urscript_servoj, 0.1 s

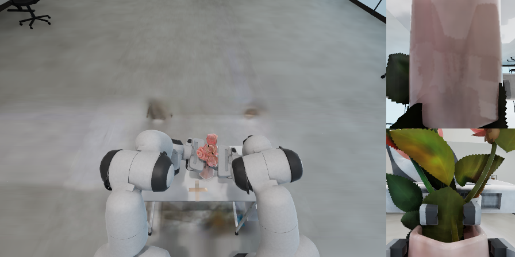R joints 26 36 -29 -128 102 77 -113, 500 -59 181, 8 100 1, 100 -8 1, 65. L joints -5 26 -8 -123 -88 107 13, 503 -43 211, -8 -97 -21, 100 -8 0, 22. Camera -62 66 1134, 64 -2 -77, 0 -100 2
servoj([0.4500, 0.6247, -0.5046, -2.2260, 1.7866, 1.3374, -1.9661]) # right
rq_move(42) # right
servoj([-0.0864, 0.4555, -0.1393, -2.1415, -1.5350, 1.8651, 0.2220]) # left
rq_move(182) # left

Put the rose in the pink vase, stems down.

rq_move(77) # right
servoj([-0.0914, 0.4542, -0.1363, -2.1467, -1.5390, 1.8654, 0.2263]) # left
rq_move(153) # left
